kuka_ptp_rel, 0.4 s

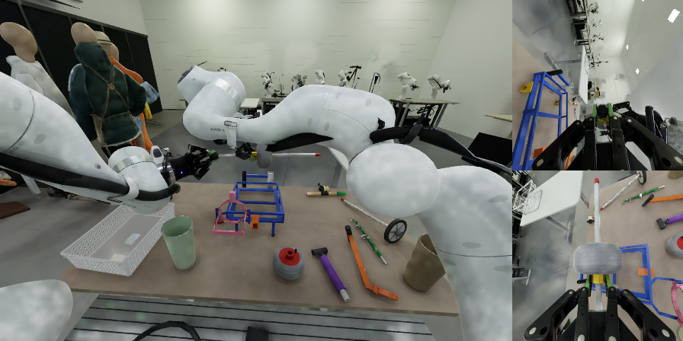R joints 33 42 38 -50 -60 73 147, 558 23 284, 37 -48 -80, -92 -7 -38, 28. L joints 23 -21 -38 -149 -147 125 54, 549 169 279, 76 -65 1, 0 2 100, 23. Camera -102 -27 571, 88 4 -47, 6 -100 1

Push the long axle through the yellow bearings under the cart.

R: PTP_REL {A1 0.21, A2 0.21, A3 -0.10, A4 0.45, A5 -0.09, A6 -0.17, A7 -0.17}
R: GRIP(0.0)
L: PTP_REL {A1 -1.98, A2 4.05, A3 -5.14, A4 5.20, A5 -7.65, A6 5.31, A7 5.78}
L: GRIP(0.0)
